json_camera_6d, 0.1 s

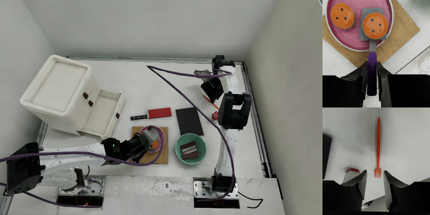R 290 -48 1049, -3 44 90, 78 -55 30, 31. L -90 203 881, 37 4 93, 70 64 -31, 16. Camera 963, 2 -47 -88
{"right": {"position": [0.290, -0.048, 1.049], "rotation": [-0.629, -0.707, 0.323, 0.777, -0.554, 0.300], "gripper": 0.031}, "left": {"position": [-0.090, 0.203, 0.881], "rotation": [0.605, -0.768, -0.210, 0.703, 0.639, -0.313], "gripper": 0.016}}

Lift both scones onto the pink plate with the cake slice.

{"right": {"position": [0.290, -0.048, 1.049], "rotation": [-0.629, -0.707, 0.323, 0.777, -0.554, 0.300], "gripper": 0.032}, "left": {"position": [-0.087, 0.196, 0.883], "rotation": [0.635, -0.764, -0.117, 0.703, 0.633, -0.323], "gripper": 0.000}}
